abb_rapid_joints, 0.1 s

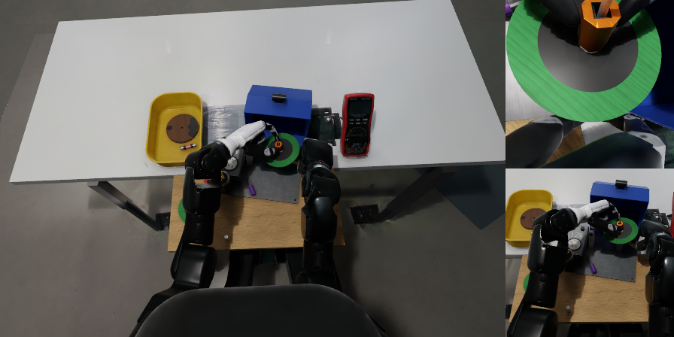R joints -42 11 -15 2 -102 11 55, 531 -115 56, 25 29 -92, 95 -24 18, 0, tips -6 97 165, -6 127 173, -16 96 119, -34 97 119, -51 98 109. L joints -54 -4 6 19 52 11 -56, 537 -54 127, -13 -78 -61, 98 -19 3, 17, tips -13 97 169, -14 141 176, 1 103 122, 22 107 121, 38 109 117. Camera 154 -11 853, 40 3 -91, -2 -100 -5
T_ROB_R: MoveAbsJ [-41.5,11.3,-14.8,1.5,-101.5,10.7,55.0], vmax, fine, tool0;
T_ROB_R: g_MoveTo 0.0;
T_ROB_R: Set_thumb [-5.6,97.4,164.9];
T_ROB_R: Set_index [-5.5,127.0,173.4];
T_ROB_R: Set_middle [-16.3,96.4,119.1];
T_ROB_R: Set_ring [-33.9,97.2,118.6];
T_ROB_R: Set_little [-50.8,97.6,108.6];
T_ROB_L: MoveAbsJ [-54.3,-3.8,6.5,19.2,51.6,11.1,-55.6], vmax, fine, tool0;
T_ROB_L: g_MoveTo 16.8;
T_ROB_L: Set_thumb [-13.5,97.2,168.7];
T_ROB_L: Set_index [-14.4,141.4,175.7];
T_ROB_L: Set_middle [1.1,103.1,121.5];
T_ROB_L: Set_ring [21.8,106.9,120.9];
T_ROB_L: Set_little [37.6,109.4,117.4];

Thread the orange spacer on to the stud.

T_ROB_R: MoveAbsJ [-41.6,11.3,-15.0,2.1,-101.5,10.8,55.3], vmax, fine, tool0;
T_ROB_R: Set_thumb [-5.5,97.1,165.1];
T_ROB_R: Set_index [-5.5,126.3,173.1];
T_ROB_L: MoveAbsJ [-54.2,-3.9,6.5,19.1,51.5,11.1,-55.5], vmax, fine, tool0;
T_ROB_L: g_MoveTo 0.4;
T_ROB_L: Set_thumb [-13.5,97.0,168.8];
